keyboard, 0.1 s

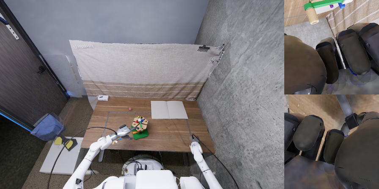R 558 1263 433, 21 97 -9, -47 2 -88, 16, tips -12 -154 232, -8 -175 232, 4 -138 136, 28 -137 128, 36 -151 114. L -64 1045 454, 53 81 26, 42 -52 75, 92, tips -68 119 222, -69 224 220, -24 140 124, -1 144 121, 16 150 113. Camera 1317, 1 74 67, 100 -1 0

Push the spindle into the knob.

R> a11 r6 w2 q1 j2 x16 L> z2
